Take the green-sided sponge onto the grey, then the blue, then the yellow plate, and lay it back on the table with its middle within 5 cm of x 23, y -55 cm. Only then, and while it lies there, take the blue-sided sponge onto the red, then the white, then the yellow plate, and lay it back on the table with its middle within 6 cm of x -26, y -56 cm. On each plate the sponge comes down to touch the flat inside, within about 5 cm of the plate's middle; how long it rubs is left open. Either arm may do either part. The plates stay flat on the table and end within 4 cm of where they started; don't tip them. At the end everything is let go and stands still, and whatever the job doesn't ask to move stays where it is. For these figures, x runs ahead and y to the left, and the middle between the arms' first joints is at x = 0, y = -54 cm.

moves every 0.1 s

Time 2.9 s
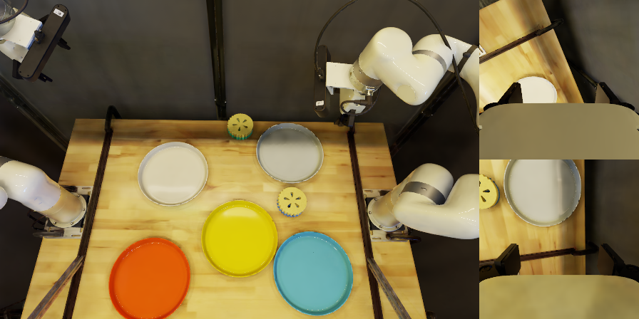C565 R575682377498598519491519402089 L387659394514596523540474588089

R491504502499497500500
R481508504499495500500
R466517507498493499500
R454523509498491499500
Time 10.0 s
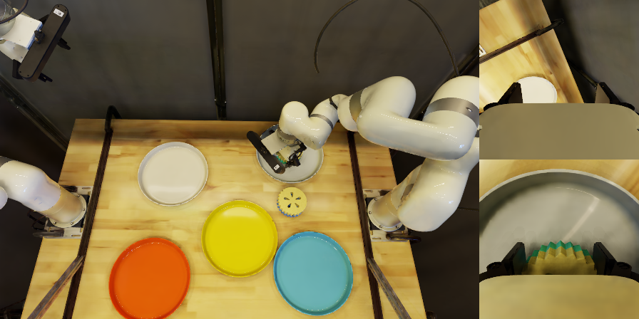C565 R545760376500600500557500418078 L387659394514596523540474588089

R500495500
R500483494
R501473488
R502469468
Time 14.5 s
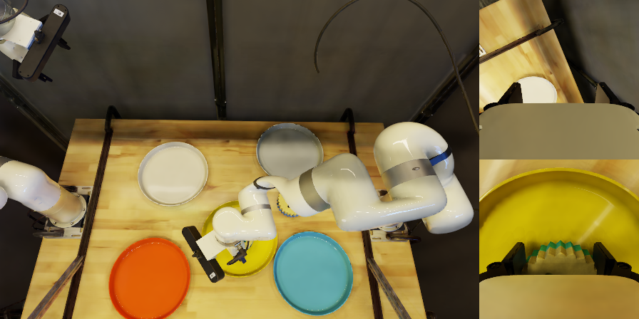C565 R498761297500600500557500418078 L387659394514596523540474588089

hold
hold
R500497500
R500495500
R499485504
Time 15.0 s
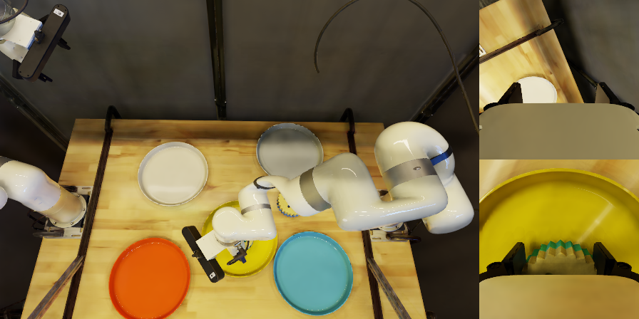C565 R498759297501600500557500418078 L387659394514596523540474588089

R499476507
R495469525
R493467542
R491473555
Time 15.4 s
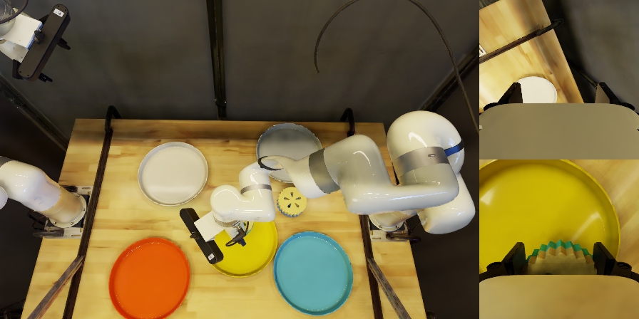C565 R498749307501600500557499418078 L387659394514596523540474588089

R491480558
R492487561
R491491562
R491497562
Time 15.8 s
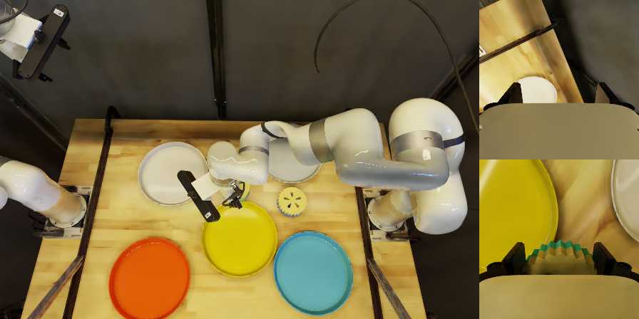C565 R495743333500600500557500418078 L387659394514596523540474588089

R491501562
R492506562
R492510562
R493518558
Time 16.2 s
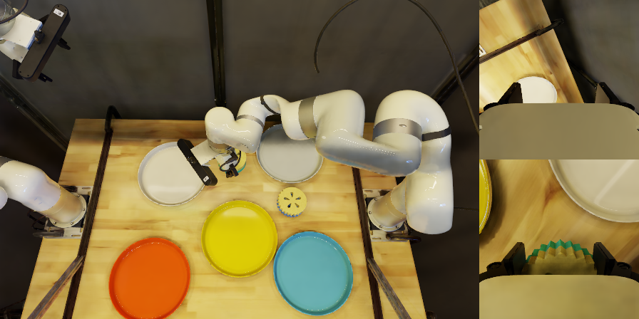C565 R492746363500600500557500418078 L387659394514596523540474588089

R493525554
R495532534
R497535517
R500527505
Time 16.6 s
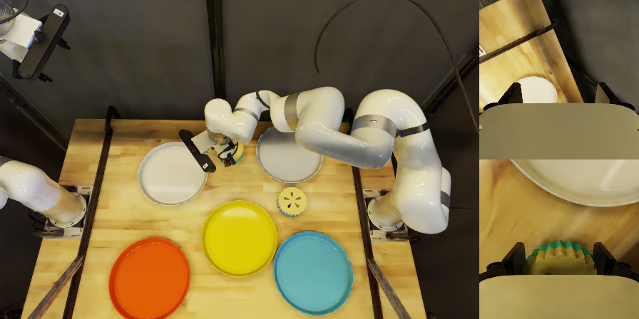C565 R490757375500600500557500418078 L387659394514596523540474588089

R501518502
R500507500
hold
hold
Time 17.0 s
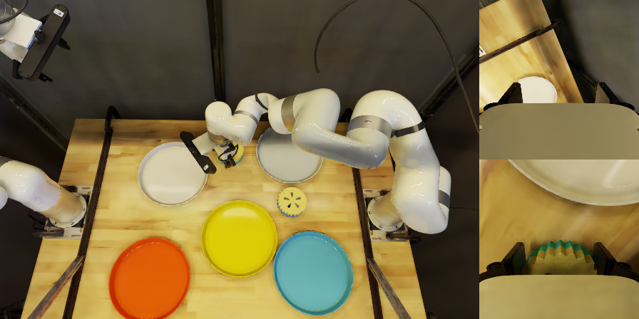C565 R490761376500600500557500418078 L387659394514596523540474588089

hold
R500500500500500501514
R500500500500500501511
R500500500500500500508
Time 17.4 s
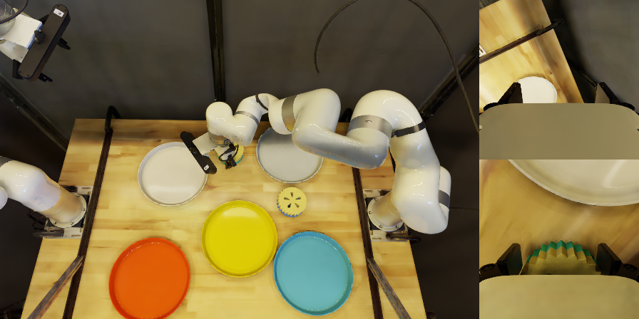C565 R490761376500600500557500418087 L387659394514596523540474588089

hold
hold
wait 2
R495494496
R490488493
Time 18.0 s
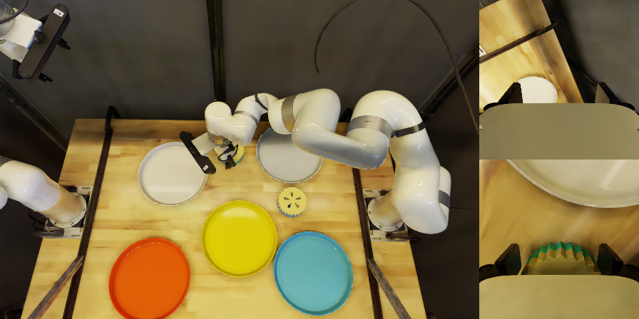C565 R490761375500600500556500417088 L387659394514596523540474588089

R493471496
R501458502
R517453513
R534456520
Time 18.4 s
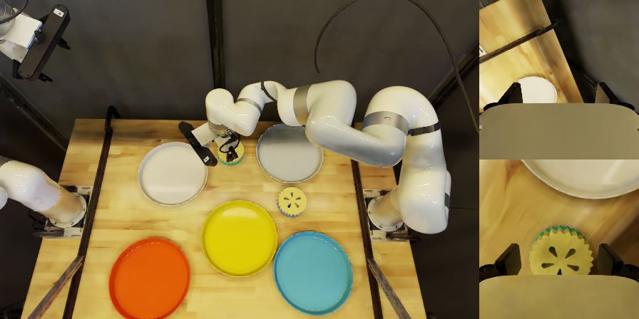C565 R494745377500600500557500418088 L387659394514596523540474588089

R546463525
R549468526
R553474527
R554478527
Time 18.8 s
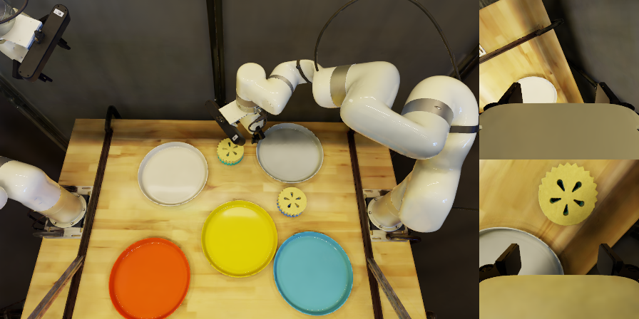C565 R515733389500600500557500418088 L387659394514596523540474588089

R552481527
R550483526
R539488519
R528492513
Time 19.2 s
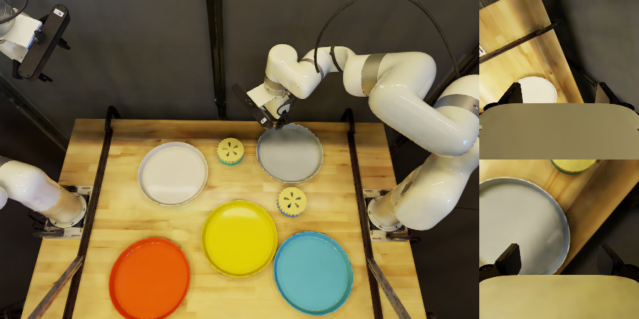C565 R534727398500600500557500418088 L387659394514596523540474588089

R514496506
R503498502
hold
hold
R507500499 L509504497499499500500
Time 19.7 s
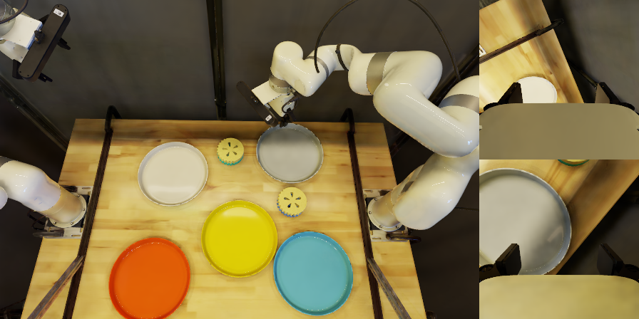C565 R537727399500600500557500418088 L388659394514596522539474588089

R513499499 L518507494499497500500
R525497500 L534514489499496500500
R534495500 L546520485498496500500
R543494500 L552525482497497501500
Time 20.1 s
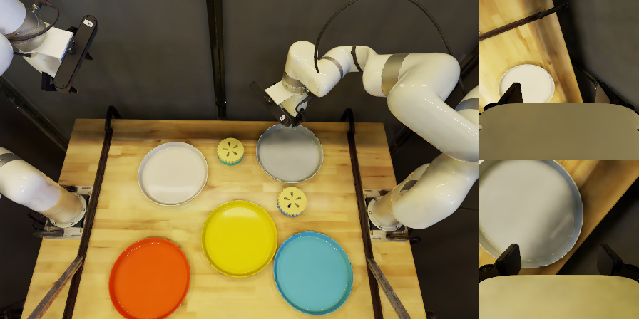C565 R548726399500600500557500418088 L404665389513597522532475592089

R548493500 L555528482497496501500
R546494499 L555531482497495501500
R542494499 L554532482497494501500
R532496499 L554532482496494501500
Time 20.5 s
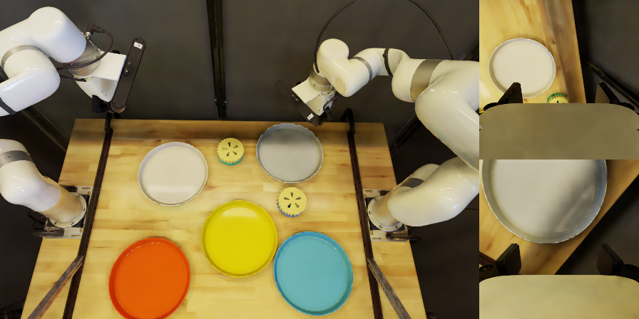C565 R565724398500600500557500418088 L425675382511597520523478595089

R522497499 L553533482496494501500
R511498499 L553534483496493501500
R503499500 L552535483496492501500
L552536483496492501500
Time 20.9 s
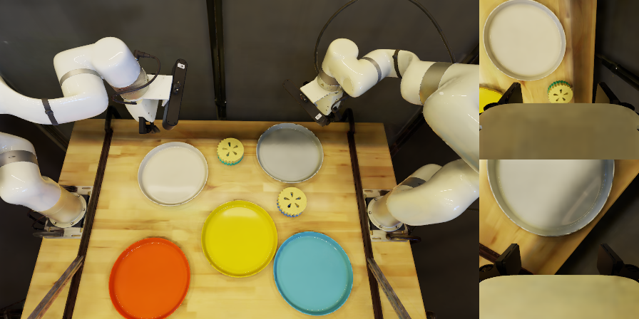C565 R571723398500600500557500418088 L451691373509598515509484598089

L552536483496492501500
L552537483497492501500
L552538483497492500500
L551538484496492500500
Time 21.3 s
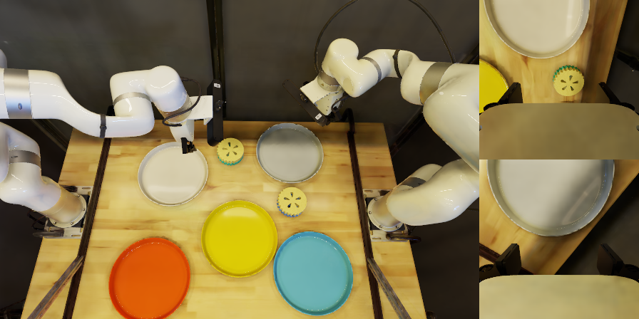C565 R571723398500600500557500418088 L473705365508599511495489599089

L551539484496492500500
L552539484497492500500
L551539484497493500500
L551540484497493500500
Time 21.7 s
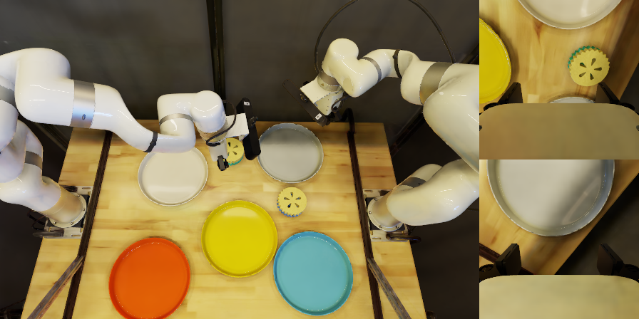C565 R571723398500600500557500418088 L495721357508599507482494598089

L551541484497493500500
L551541484498494499500
L550541485498494499500
L548542485498495499500
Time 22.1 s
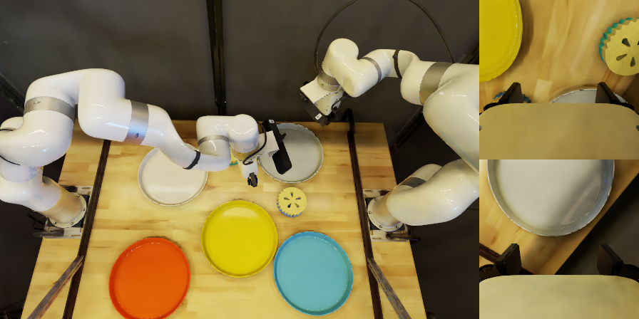C565 R571723398500600500557500418088 L516737350509599505472498596089

L547541486499495499500
L536533488499496500500
L527525492499497500500
L515512497
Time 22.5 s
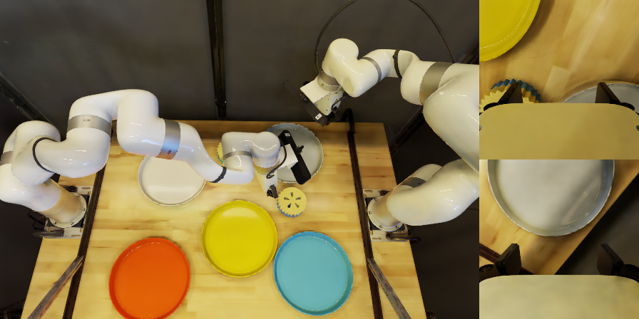C565 R571723398500600500557500418088 L529749346509599504467499594089

L505504499
hold
hold
hold
L505500489
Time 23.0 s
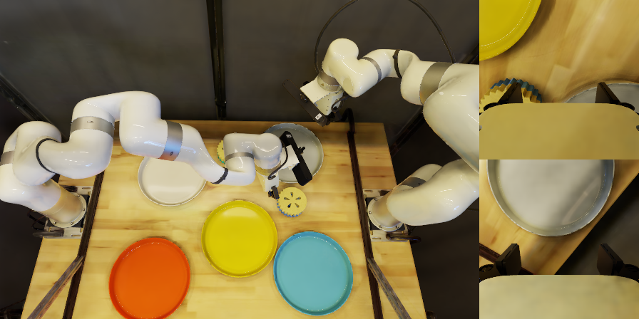C565 R571723398500600500557500418088 L530750345509599504466500594089

L510499479
L517500465
L522501459
L518515468
